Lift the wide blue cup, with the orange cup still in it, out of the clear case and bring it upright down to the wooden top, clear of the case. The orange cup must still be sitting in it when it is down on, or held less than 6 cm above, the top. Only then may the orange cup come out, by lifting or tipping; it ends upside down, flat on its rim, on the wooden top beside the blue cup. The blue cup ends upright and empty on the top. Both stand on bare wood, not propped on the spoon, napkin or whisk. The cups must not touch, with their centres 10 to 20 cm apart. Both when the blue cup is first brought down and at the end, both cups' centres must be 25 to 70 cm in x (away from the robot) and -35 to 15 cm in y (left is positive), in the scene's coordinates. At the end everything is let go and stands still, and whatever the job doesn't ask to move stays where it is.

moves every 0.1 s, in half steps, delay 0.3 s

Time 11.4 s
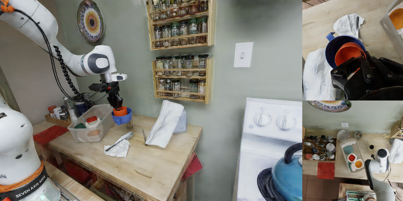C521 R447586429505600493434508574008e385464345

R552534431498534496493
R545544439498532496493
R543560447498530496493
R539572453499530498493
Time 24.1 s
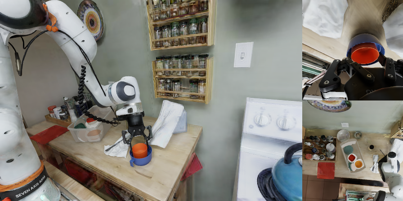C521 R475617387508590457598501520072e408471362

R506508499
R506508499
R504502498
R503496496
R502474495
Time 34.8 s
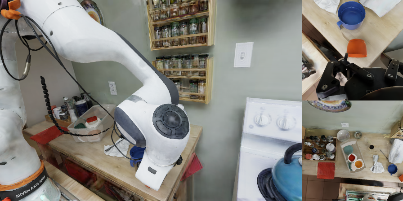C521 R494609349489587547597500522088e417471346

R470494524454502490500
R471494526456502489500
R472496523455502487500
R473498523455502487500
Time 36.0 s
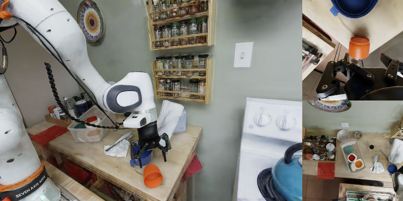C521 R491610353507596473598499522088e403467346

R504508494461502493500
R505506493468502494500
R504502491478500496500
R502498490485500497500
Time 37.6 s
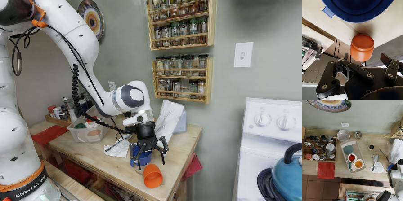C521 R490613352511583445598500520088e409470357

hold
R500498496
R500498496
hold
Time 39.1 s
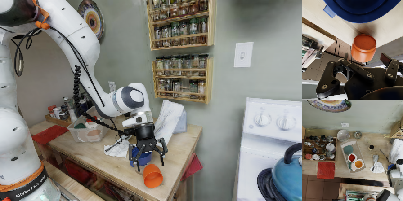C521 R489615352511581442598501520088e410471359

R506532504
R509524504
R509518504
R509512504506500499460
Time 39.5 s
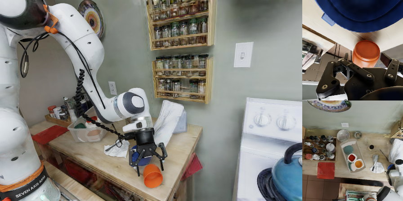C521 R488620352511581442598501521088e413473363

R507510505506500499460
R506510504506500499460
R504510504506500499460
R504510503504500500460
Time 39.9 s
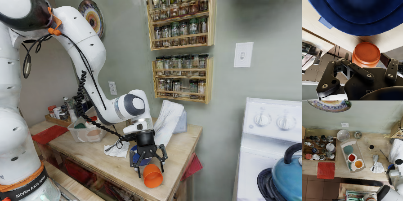C521 R488621352511581442598501521081e414474364

R504510504504500500460
R504510504504500500460
R504510503
R502510504
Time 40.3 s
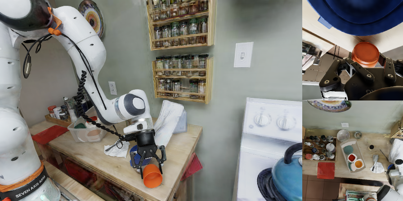C521 R489621352511581442598501521070e414474364

R502510504
R502510504
R502504504
R502500504
R502486504507500501490
R502474504509500500490
R502464504520500503490
R498458505530500505490
R494464505543498510490
R487472505554498513490
R482478505558498513490
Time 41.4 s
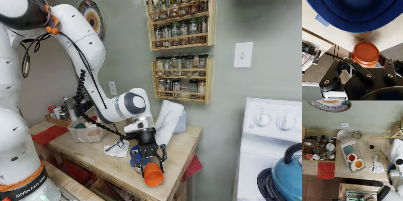C521 R490619352512582444598500520070e413473362

R482480505561496514490
R482484509560496512490
R485486510559496510490
R487490509558496509490
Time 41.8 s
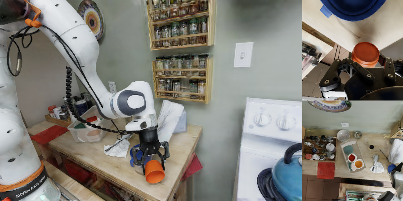C521 R491617352506593463598501519070e410470354

R489492510560496508490
R491492509559496506490
R494492510556496505490
R493492508555496508490
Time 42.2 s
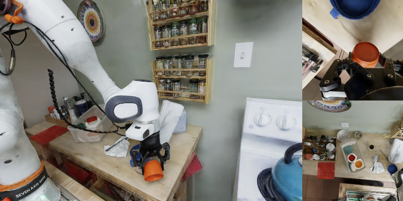C521 R490616353499600491598503518070e408468349

R496492511556496510490
R505492511556496510490
R511496508555496508490
R513500507555496508490
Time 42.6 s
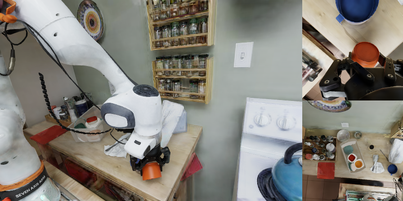C521 R488616354495598518598502519070e409468346

R513502507555498508490
R513504504555498508490
R515506503555500508490
R517506503555500508490
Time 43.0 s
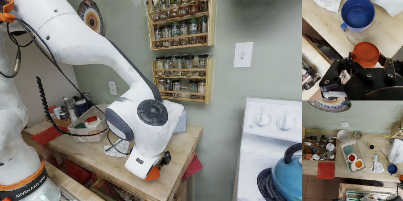C521 R486615355489589544598502520070e414470345

R519506502555500508490
R520506503553500507490
R521508503550500506490
R521508503539500502490
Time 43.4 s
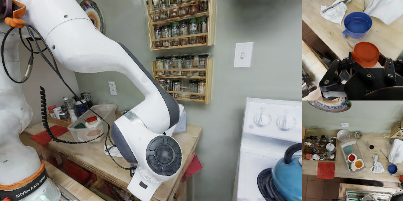C521 R486614356484573566598503521070e424475343

R521506503530502501490
R520502503520502499490
R518498504513502498490
R518494504509502495490
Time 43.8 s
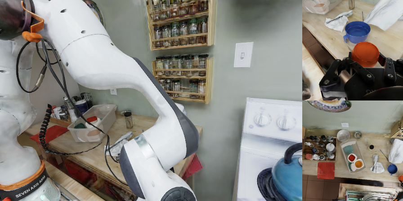C521 R486615356480557580598503522070e434482340

R516492505507502496490
R515492503507504496490
R514492502507504496490
R513494500507504496490
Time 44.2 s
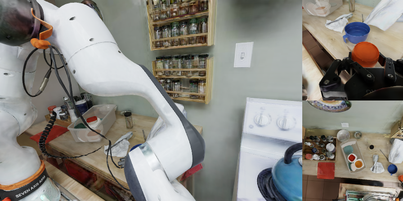C521 R486616357479553582597503523070e438485339

R513494500507504496490
R513494500507504496490
R512494501507504496490
R513494503507504496490
R512496501504504496490
R510496502
R510496502
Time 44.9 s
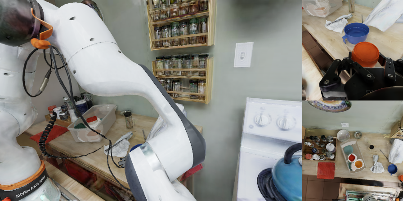C521 R487616357480552583597502522070e438486339

R507496501
R507496501
R507496501
R507496501
R507496501
R507496501
R504498500
hold
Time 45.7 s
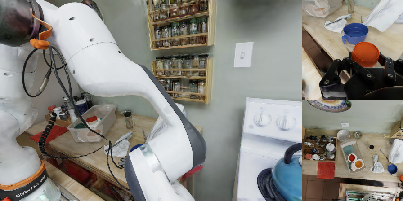C521 R487616357481552583598502522070e438486339

hold
hold
hold
R501502502
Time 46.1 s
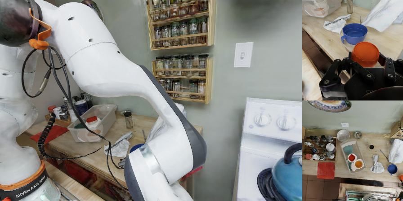C521 R488615357482551584598500521070e438486338

R502504499
R502514499
R502522499
R502532499
R502540499
R504542498
R503540496
R504534496
R504526496
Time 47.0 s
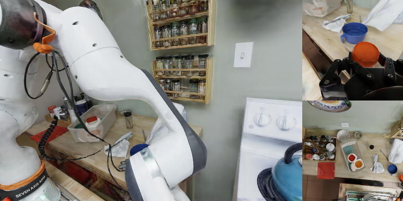C521 R488618358482550585598500521070e440487338

R506520495
R504516496
R504514496496500500518
R504512496496500500518
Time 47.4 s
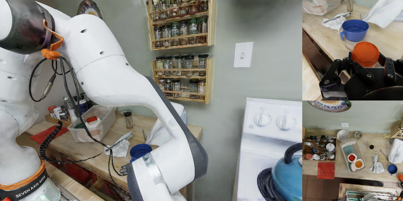C521 R488621358482550585598500521070e442490338

R504512494497500499518
R504512494496500500512
R502512495
R502512495
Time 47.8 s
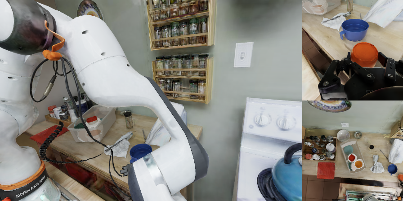C521 R488622358482550585598500521081e443490338

R503512496
R503512496
R503512496
R502512495
R500510496
R501508497
R501500497
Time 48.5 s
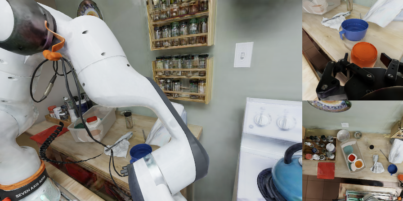C521 R488622357482550585598500521088e443490338

R501494497
R501480493
R501466488
R500442482496500500500
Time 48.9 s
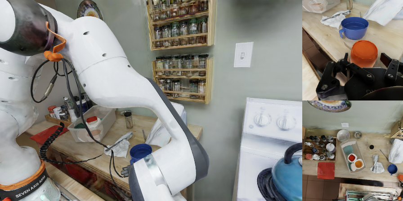C521 R488623357482551584598500521088e443491338

R499416476494500501500
R495396473489500501500
R492384475487500500500
R486398485487500502500
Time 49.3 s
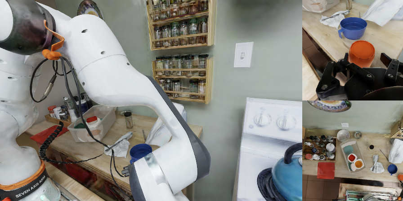C521 R490621356483552584598499521088e442489338

R477418494490500503500
R473450500493500504500
R471474504494500505500
R472488503495500507500
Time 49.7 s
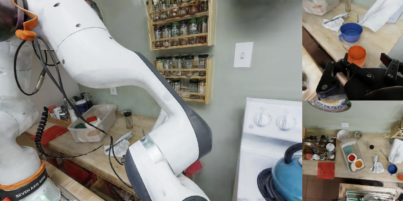C521 R493608351484556581598498521088e434482337

R475494504495500507500
R479494502496498504500
R480494501496498504500
R480492501496498504500
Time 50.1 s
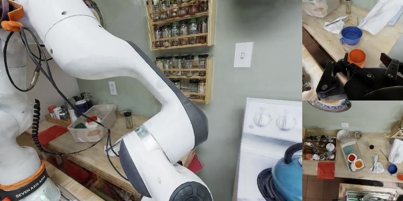C521 R492604351484557581598498521088e430479337

R480492501496500504500
R480492501496500504500
R480492501496500504500
R482492500496500504500
R482492500496500504500
R485492501
R485492501
R487492500
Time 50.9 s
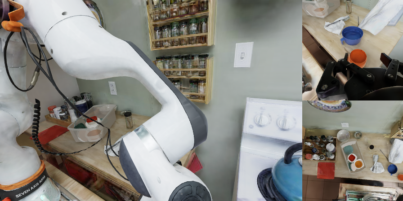C521 R492605351483557580598499521088e430479337

R489492501
R491492500
R491494500
R491494500
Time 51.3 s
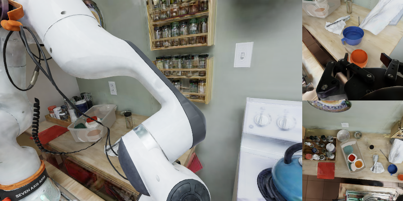C521 R491604351483558580598500521088e430479337

R491496500
R492496502
R492496502
R494494501
R494494501
R494494501
R493496499
R495496498
R495496498
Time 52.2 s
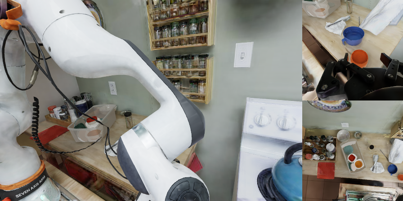C521 R490604352483558580598500521088e429478338

R496496500
R496496500
R496498500
R496498500
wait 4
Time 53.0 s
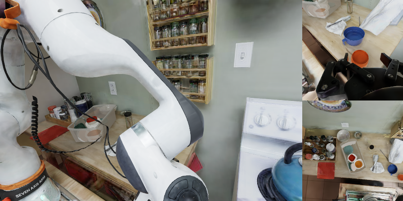C521 R490604352483558580598501521088e428478338

hold
hold
hold
hold
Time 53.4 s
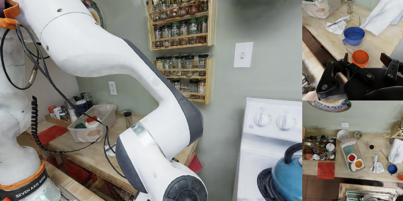C521 R490604352483558579598501521088e428478338

hold
hold
hold
hold
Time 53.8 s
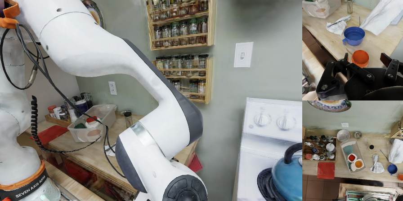C521 R489604352483558579598501521088e428478338

hold
hold
hold
hold
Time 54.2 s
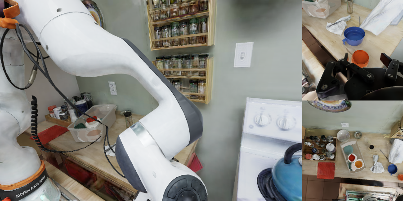C521 R489604352483558579598501521088e428478338

done
